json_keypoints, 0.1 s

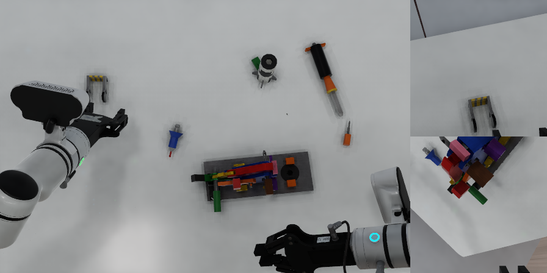R 175 -31 127, -1 87 -50, -70 -36 -61, 15. L 432 221 69, 57 -19 -80, -27 -96 4, 50. Camera 168 60 929, 24 -1 -97, -6 -100 0
{"right": {"points": [176.2, -135.0, 187.4, 187.5, -24.7, 138.2, 162.8, -37.3, 116.8]}, "left": {"points": [363.7, 243.6, 164.8, 422.2, 187.3, 69.8, 441.1, 254.6, 67.3]}}

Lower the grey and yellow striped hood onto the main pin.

{"right": {"points": [176.3, -135.0, 187.5, 187.2, -24.9, 137.9, 163.4, -37.1, 117.2]}, "left": {"points": [388.1, 250.5, 165.8, 451.2, 207.8, 66.5, 459.6, 278.3, 67.0]}}
